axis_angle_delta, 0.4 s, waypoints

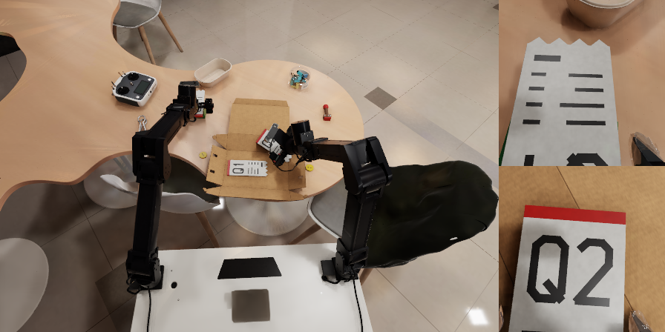R 467 -132 34, 57 41 -71, 76 -59 27, 82. L 674 200 62, 78 -2 -63, -2 -100 1, 87. Camera -145 12 875, 53 -3 -85, -5 -100 1

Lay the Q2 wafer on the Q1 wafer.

right position: 0.2 -0.1 -0.1; rotation: -0.36 -0.82 -0.44 0.9; gripper: 8.3
left rotation: 0.38 0.87 0.30 0.1; gripper: 8.8
